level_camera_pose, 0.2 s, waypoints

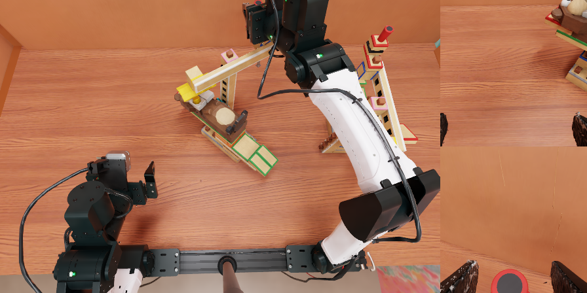R 83 426 488, -34 30 89, 93 -1 36, 50. L -210 581 160, 3 52 85, 100 -1 -2, 96. Camera 796, 0 94 34, 100 0 0
R521606372466530589593499536050 L448645290503552585600499498096

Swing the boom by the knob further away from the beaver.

R520605373467528590594500535050
